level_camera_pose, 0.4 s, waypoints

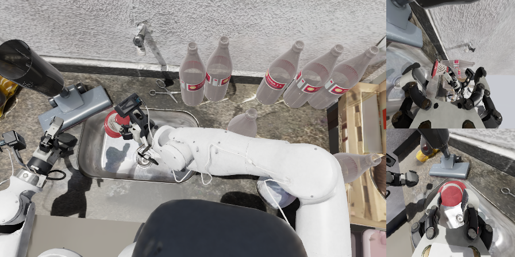R -220 775 266, -79 40 47, 60 33 73, 48. L -361 714 226, 36 14 92, 20 -98 7, 114. Camera 904, 0 96 29, 100 0 0
R445694316421540547560533573048 L410678307536514592520402507114

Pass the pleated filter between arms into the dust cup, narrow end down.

R436669316412510547544556570030 L413674307546496589480402507118
